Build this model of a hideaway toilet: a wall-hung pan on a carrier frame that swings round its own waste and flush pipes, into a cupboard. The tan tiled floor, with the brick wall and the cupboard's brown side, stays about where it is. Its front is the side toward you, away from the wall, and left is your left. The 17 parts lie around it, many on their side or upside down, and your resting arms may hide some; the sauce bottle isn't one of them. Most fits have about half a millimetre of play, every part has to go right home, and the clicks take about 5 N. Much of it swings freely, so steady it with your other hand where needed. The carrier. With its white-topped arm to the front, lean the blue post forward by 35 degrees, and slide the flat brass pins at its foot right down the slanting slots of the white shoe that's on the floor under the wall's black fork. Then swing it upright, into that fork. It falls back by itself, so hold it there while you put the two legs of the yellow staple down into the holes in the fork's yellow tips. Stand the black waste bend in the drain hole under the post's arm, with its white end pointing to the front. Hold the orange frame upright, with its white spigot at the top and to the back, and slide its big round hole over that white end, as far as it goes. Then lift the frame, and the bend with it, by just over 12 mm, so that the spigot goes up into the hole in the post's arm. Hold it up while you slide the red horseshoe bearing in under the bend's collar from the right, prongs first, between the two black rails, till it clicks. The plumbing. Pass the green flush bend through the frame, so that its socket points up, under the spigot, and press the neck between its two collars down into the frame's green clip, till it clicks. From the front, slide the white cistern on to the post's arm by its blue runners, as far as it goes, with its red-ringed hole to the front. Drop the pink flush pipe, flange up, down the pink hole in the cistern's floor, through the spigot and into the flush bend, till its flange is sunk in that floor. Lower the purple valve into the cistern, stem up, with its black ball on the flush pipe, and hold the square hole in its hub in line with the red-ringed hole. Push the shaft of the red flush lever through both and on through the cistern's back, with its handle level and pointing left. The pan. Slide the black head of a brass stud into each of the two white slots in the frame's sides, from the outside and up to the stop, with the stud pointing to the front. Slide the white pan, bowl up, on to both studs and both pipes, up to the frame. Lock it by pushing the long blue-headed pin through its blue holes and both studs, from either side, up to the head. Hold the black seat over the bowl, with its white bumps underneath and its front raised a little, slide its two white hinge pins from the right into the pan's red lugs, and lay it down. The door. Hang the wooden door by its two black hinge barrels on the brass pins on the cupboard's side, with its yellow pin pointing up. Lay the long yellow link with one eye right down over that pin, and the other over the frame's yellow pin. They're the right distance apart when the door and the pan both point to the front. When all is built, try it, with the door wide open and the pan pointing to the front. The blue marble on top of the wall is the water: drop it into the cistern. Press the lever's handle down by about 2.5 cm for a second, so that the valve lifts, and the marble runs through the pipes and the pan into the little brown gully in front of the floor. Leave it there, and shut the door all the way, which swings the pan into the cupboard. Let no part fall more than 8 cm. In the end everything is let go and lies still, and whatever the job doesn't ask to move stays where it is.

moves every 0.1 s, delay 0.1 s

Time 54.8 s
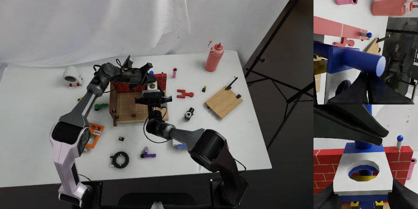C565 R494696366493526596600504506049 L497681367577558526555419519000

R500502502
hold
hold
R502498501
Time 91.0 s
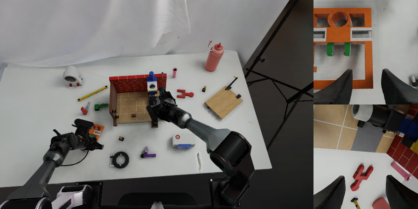C565 R513704351509583555463451579050 L423718307508596525597499474034

R513482505503520517500
R513482505502520517500
R513482505502520517500
R513482504503520517500
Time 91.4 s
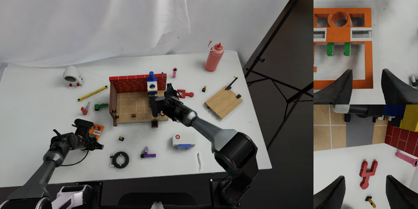C565 R517702352506585553493447585050 L423718307508596525597499474034

R513482504503521517500
R513482504503521517500
R513482505503520516500
R513482504503520516500
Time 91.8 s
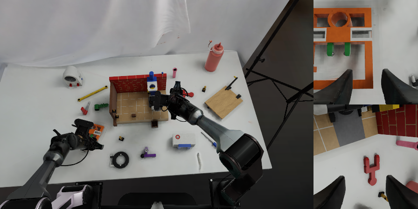C565 R520700352503585553517448583050 L423718307508596525597499474034

R513482504503520517500
R513482504503520517500
R513481504503520517500
R513481504503520517500
